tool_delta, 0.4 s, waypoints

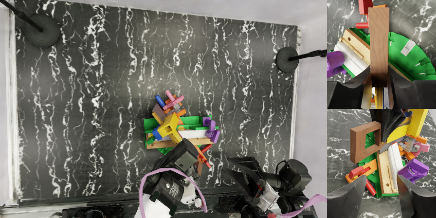R 334 578 -241, -97 15 19, 11 -45 89, 49. L 197 622 -207, 65 72 -25, -73 48 -49, 18. Camera 723, 18 98 -7, 98 -18 0

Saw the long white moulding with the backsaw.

R500500500500500501499 L502501502500508500482
